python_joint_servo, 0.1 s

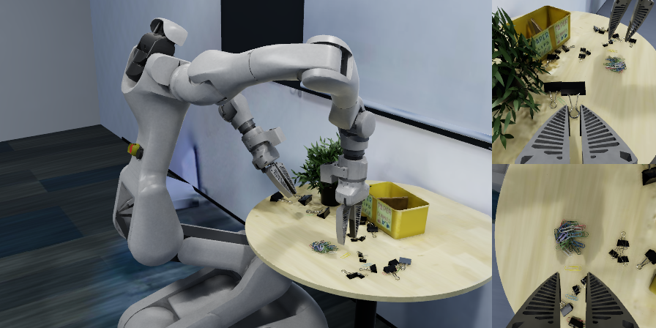R joints 62 -61 -158 -124 19 -25 50, 254 -295 65, 0 0 -100, 94 35 0, 48. L joints 23 73 67 -146 -83 48 19, 246 13 84, 35 -54 -77, -84 -54 0, 19. Base. Camera -652 -1492 819, 41 84 -34, 90 -44 0
right.servo_j([1.078, -1.066, -2.763, -2.158, 0.336, -0.428, 0.880])
right.gripper.move(0.048)
left.servo_j([0.409, 1.280, 1.166, -2.543, -1.443, 0.829, 0.338])
left.gripper.move(0.019)
base.move(0.000, 0.000, 0.000)

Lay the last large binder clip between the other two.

right.servo_j([1.072, -1.062, -2.761, -2.158, 0.336, -0.432, 0.880])
right.gripper.move(0.045)
left.servo_j([0.471, 1.415, 1.171, -2.557, -1.388, 0.730, 0.300])
left.gripper.move(0.006)
